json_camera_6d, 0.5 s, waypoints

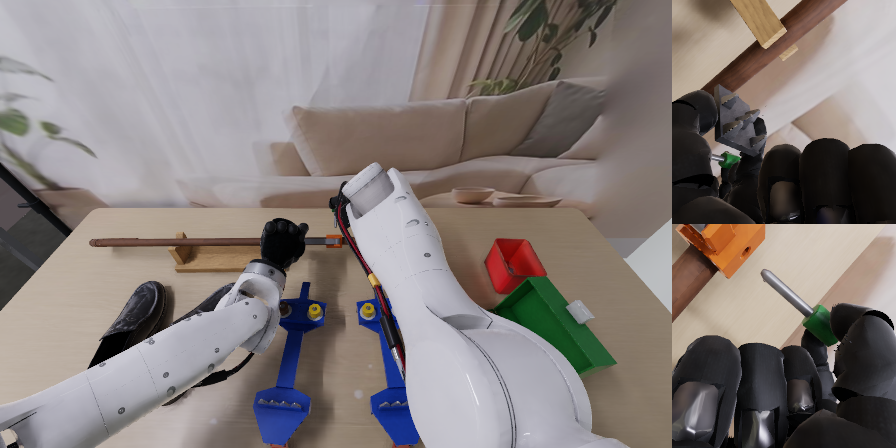R -2 -51 720, -81 -3 59, -59 -3 -81, 15, tips -6 -138 198, 11 -158 198, -4 -124 120, -5 -129 104, 21 -117 96. L -97 41 676, 26 16 95, 0 -99 17, 30, tips -19 137 204, 3 170 193, -4 128 108, 4 136 94, 15 128 80. Camera 622, -1 -70 -72
{"right": {"position": [-0.002, -0.051, 0.720], "rotation": [-0.041, 0.999, -0.011, -0.585, -0.033, -0.810], "gripper": 0.015, "thumb": [-0.006, -0.138, 0.198], "index": [0.011, -0.158, 0.198], "middle": [-0.004, -0.124, 0.120], "ring": [-0.005, -0.129, 0.104], "little": [0.021, -0.117, 0.096]}, "left": {"position": [-0.097, 0.041, 0.676], "rotation": [-0.964, 0.044, 0.261, 0.000, -0.986, 0.167], "gripper": 0.030, "thumb": [-0.019, 0.137, 0.204], "index": [0.003, 0.170, 0.193], "middle": [-0.004, 0.128, 0.108], "ring": [0.004, 0.136, 0.094], "little": [0.015, 0.128, 0.080]}}

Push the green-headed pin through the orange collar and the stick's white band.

{"right": {"position": [-0.002, -0.045, 0.721], "rotation": [-0.045, 0.999, -0.003, -0.586, -0.029, -0.810], "gripper": 0.000, "thumb": [-0.006, -0.138, 0.199], "index": [0.011, -0.158, 0.198], "middle": [-0.004, -0.123, 0.120], "ring": [-0.005, -0.129, 0.104], "little": [0.021, -0.117, 0.096]}, "left": {"position": [-0.097, 0.041, 0.676], "rotation": [-0.964, 0.045, 0.262, 0.000, -0.986, 0.167], "gripper": 0.022, "thumb": [-0.019, 0.137, 0.204], "index": [0.003, 0.170, 0.194], "middle": [-0.004, 0.128, 0.108], "ring": [0.004, 0.136, 0.094], "little": [0.015, 0.128, 0.080]}}
